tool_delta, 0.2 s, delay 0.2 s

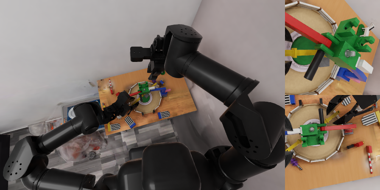R 33 607 308, -21 98 -2, -10 0 99, 31. L -57 798 220, 53 70 48, 68 -1 -74, 29. Camera 908, -1 95 31, 100 1 0

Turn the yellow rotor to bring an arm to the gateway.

R500500500500500500501 L501513501510494490501
